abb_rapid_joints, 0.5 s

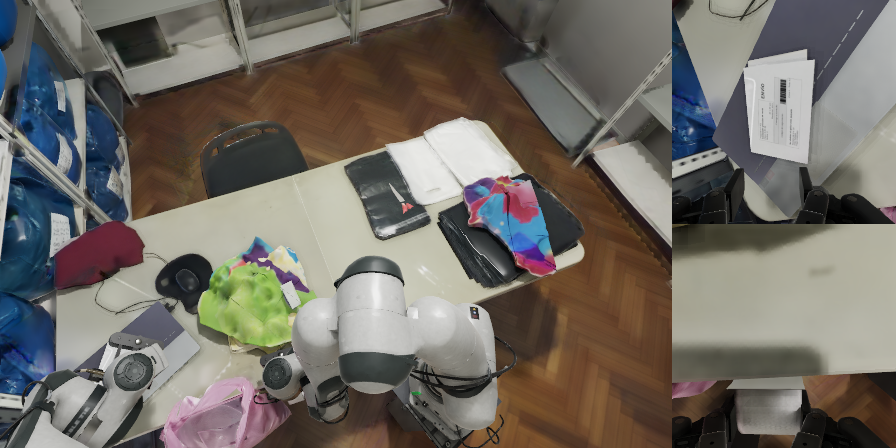R joints 44 29 5 -146 -25 175 93, 246 20 -46, 0 0 -100, -35 -94 0, 50. L joints 14 1 -12 -146 68 156 -16, 517 362 165, 37 38 -85, -60 -60 -53, 50. Camera 65 -8 1217, 39 -31 -87, -62 -79 0
T_ROB_R: MoveAbsJ [43.6,29.3,5.1,-146.3,-25.2,174.7,93.2], vmax, fine, tool0;
T_ROB_R: g_MoveTo 50.1;
T_ROB_L: MoveAbsJ [13.8,0.9,-12.3,-145.6,68.1,156.1,-15.7], vmax, fine, tool0;
T_ROB_L: g_MoveTo 49.5;

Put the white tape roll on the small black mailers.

T_ROB_R: MoveAbsJ [38.9,14.9,16.6,-152.6,-16.6,166.2,91.5], vmax, fine, tool0;
T_ROB_R: g_MoveTo 9.9;
T_ROB_L: g_MoveTo 49.9;
